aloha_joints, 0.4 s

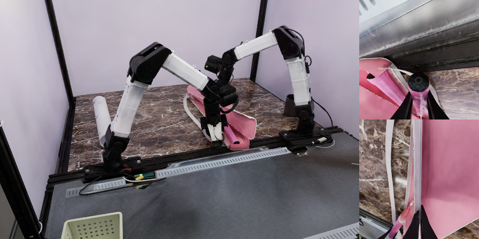R joints 45 112 82 -48 -8 33, 288 -102 67, 5 26 -96, 17 -95 -25, 1. L joints -84 115 78 -40 -7 113, 65 -16 32, 13 -21 -97, 29 94 -17, 24. Camera -764 375 618, 84 -24 -49, -28 -96 0
[-1.467, 2.012, 1.368, -0.697, -0.125, 1.973, 0.25, 0.791, 1.949, 1.439, -0.841, -0.148, 0.584, 0.01]

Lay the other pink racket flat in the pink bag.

[-1.462, 2.016, 1.394, -0.685, -0.099, 1.969, 0.00, 0.790, 1.952, 1.440, -0.848, -0.148, 0.581, 0.00]
